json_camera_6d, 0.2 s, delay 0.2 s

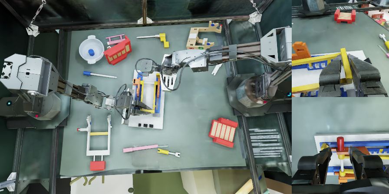R 84 -72 828, -12 23 97, -12 96 -24, 31. L 14 62 808, 96 20 18, -14 95 -28, 10. Camera 861, -1 -26 -97
{"right": {"position": [0.084, -0.072, 0.828], "rotation": [0.986, 0.144, 0.085, -0.120, 0.962, -0.244], "gripper": 0.031}, "left": {"position": [0.014, 0.062, 0.808], "rotation": [0.230, -0.249, -0.941, -0.141, 0.948, -0.285], "gripper": 0.010}}

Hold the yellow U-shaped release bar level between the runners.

{"right": {"position": [0.084, -0.073, 0.825], "rotation": [0.987, 0.134, 0.090, -0.109, 0.964, -0.241], "gripper": 0.032}, "left": {"position": [0.011, 0.066, 0.820], "rotation": [0.259, -0.231, -0.938, -0.149, 0.950, -0.275], "gripper": 0.000}}
